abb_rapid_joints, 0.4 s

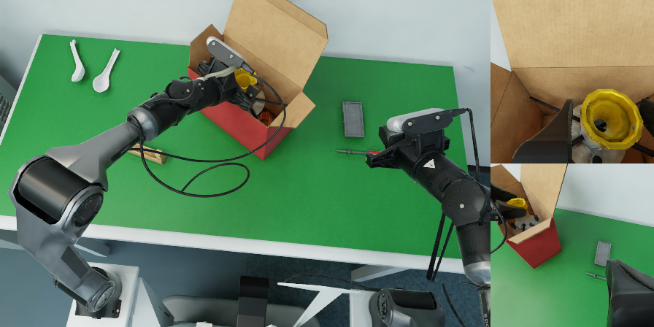R joints 0 56 -44 31 33 -38, 295 -243 254, 78 27 -57, 32 -95 0, 0. L joints -26 104 -72 -65 9 71, 453 31 179, 67 -51 -54, -62 -79 -3, 76. Camera -30 1 861, 38 2 -93, 7 -100 0
T_ROB_R: MoveAbsJ [-0.2,55.8,-44.1,31.1,33.0,-37.6], vmax, fine, tool0;
T_ROB_R: g_MoveTo 0.0;
T_ROB_L: MoveAbsJ [-26.5,104.1,-71.5,-65.3,8.9,71.0], vmax, fine, tool0;
T_ROB_L: g_MoveTo 75.8;

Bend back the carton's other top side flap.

T_ROB_L: MoveAbsJ [-26.1,98.8,-70.6,-41.7,13.9,47.1], vmax, fine, tool0;
T_ROB_L: g_MoveTo 76.1;
